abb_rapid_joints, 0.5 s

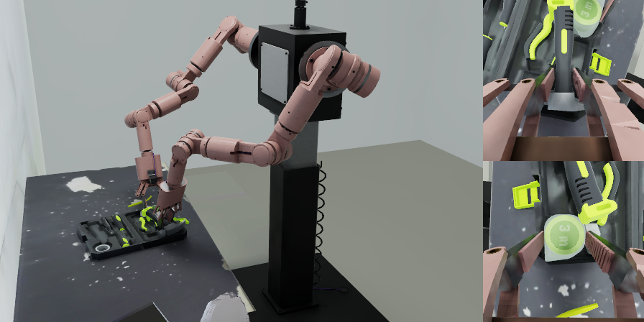R joints -46 90 76 -37 40 71 -79, 494 -98 39, -2 36 -93, 100 6 0, 60. L joints -120 -108 124 -59 -23 63 20, 488 32 48, 8 -46 -89, -93 -36 10, 30. Torso joints 162. Base. Camera 814 1628 850, -33 -88 -34, -94 35 0
T_ROB_R: MoveAbsJ [-46.1,90.5,75.7,-36.6,39.6,71.3,-78.6], vmax, fine, tool0;
T_ROB_R: g_MoveTo 60.2;
T_ROB_L: MoveAbsJ [-120.2,-108.3,123.8,-59.2,-23.1,62.8,19.6], vmax, fine, tool0;
T_ROB_L: g_MoveTo 30.2;
Set_torso [162.0];
Set_base [0.0,0.0,0.0];

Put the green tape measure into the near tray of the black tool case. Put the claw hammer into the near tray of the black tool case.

T_ROB_R: MoveAbsJ [-46.2,89.9,75.1,-40.6,39.7,74.4,-76.4], vmax, fine, tool0;
T_ROB_R: g_MoveTo 73.5;
T_ROB_L: MoveAbsJ [-120.2,-108.0,123.8,-62.7,-23.0,65.6,18.6], vmax, fine, tool0;
T_ROB_L: g_MoveTo 46.5;
